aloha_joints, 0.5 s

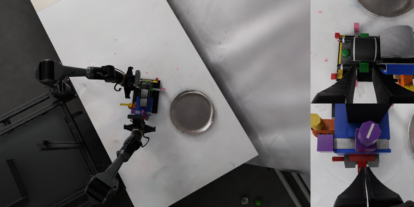R joints 29 93 -49 24 24 -49, 308 -86 104, 37 37 -85, 83 -55 12, 0. L joints -24 98 -66 -13 32 17, 376 90 148, 44 -30 -85, -56 -83 1, 25. Camera 310 -223 1442, 8 14 -99, 88 -48 0
[-0.427, 1.707, -1.156, -0.226, 0.563, 0.296, 0.25, 0.510, 1.628, -0.852, 0.425, 0.412, -0.860, 0.00]

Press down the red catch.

[-0.138, 1.792, -1.290, -0.765, 0.808, 0.181, 0.24, 0.523, 1.668, -0.786, 0.527, 0.295, -0.969, 0.00]
